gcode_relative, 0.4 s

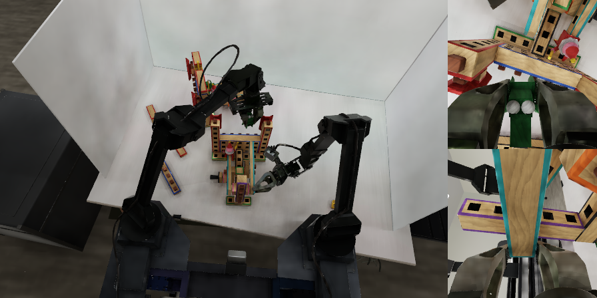R 149 -57 128, -53 84 -5, 13 2 -99, 31. L 378 -28 203, -15 -5 -99, -37 93 1, 26. Camera -197 31 996, 50 3 -87, 7 -100 1

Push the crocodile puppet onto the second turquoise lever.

T1 G91 G1 X0.0 Y0.0 Z0.0 A0.0 B0.0 C0.0 S0.0
T2 G91 G1 X-6.4 Y-1.7 Z-13.7 A-0.8 B-0.6 C-1.6 S0.0
